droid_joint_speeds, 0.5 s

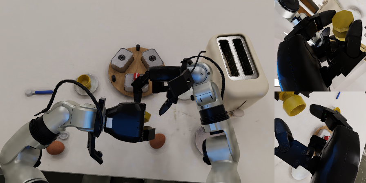R joints -47 -26 21 24 5 -5 73, 271 -26 161, -72 30 -63, 37 93 1, 55, tips 2 51 133, 0 116 129, -40 44 61. L joints -38 46 -34 -22 40 -46 -11, 223 1 139, 35 -24 -90, 35 93 -11, 31, tips -3 -67 131, -4 -105 134, -41 -42 56. Camera 50 -8 677, 45 3 -89, 6 -100 0

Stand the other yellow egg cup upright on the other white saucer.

[0.00, 0.00, 0.00, 0.00, 0.00, 0.00, 0.00, 0.33, 0.000, 0.000, 0.000, 0.000, 0.000, 0.000, 0.000, 0.000, 0.000, 0.00, -0.01, 0.00, 0.00, 0.00, 0.00, 0.00, 1.00, 0.000, 0.000, 0.000, 0.000, 0.000, 0.000, 0.000, 0.000, 0.000]
